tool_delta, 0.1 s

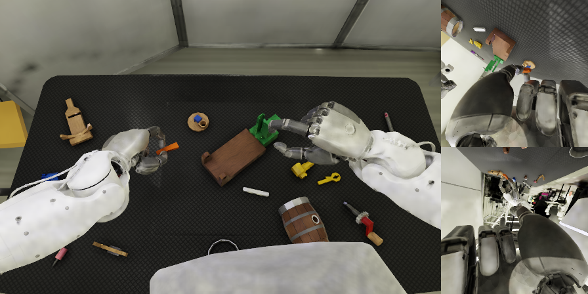R 108 534 271, -86 47 21, 33 81 -48, 25, tips -39 -81 198, -37 -111 198, -18 -77 99, 1 -78 93, 19 -85 82. L -136 675 309, 46 87 20, -39 0 92, 7, tips -40 90 190, -41 105 192, -21 74 101, -1 77 95, 18 83 84. Camera 786, 0 91 42, 100 0 0

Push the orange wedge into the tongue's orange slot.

R500501499500501498502t500500500 L500500500500500500493t500499500i500501500l500500500
